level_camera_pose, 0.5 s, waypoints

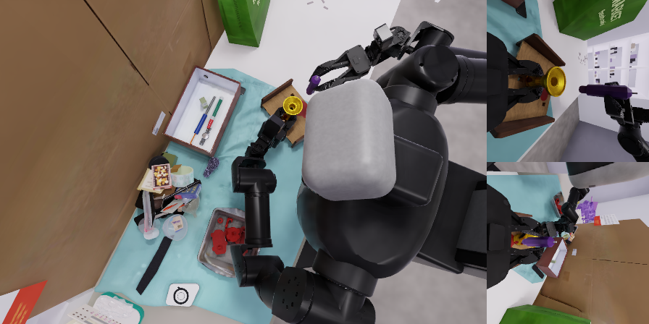R 222 832 396, -89 29 -36, -38 0 93, 27. L 172 992 365, 55 39 74, 80 0 -60, 20. Camera 1059, 0 98 18, 100 0 0
R555708349411529464462500593027 L543748341555539574580500440020

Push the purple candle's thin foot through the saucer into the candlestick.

R552710345411527464462499593000 L543748341555539574580500440000
